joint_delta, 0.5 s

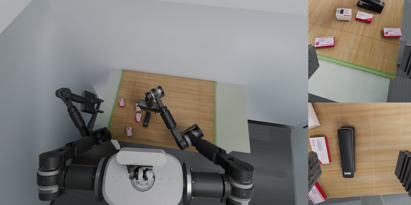R joints -52 113 63 -73 -6 110 42, 512 7 149, 15 -2 -99, -17 -99 0, 69. L joints -121 -101 71 -110 -35 135 65, 497 349 213, 10 -68 -73, -98 -18 3, 80. Camera -83 -45 1383, 47 2 -88, 5 -100 0

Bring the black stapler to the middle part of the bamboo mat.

R510491460554535455550499 L498517510517450496514500
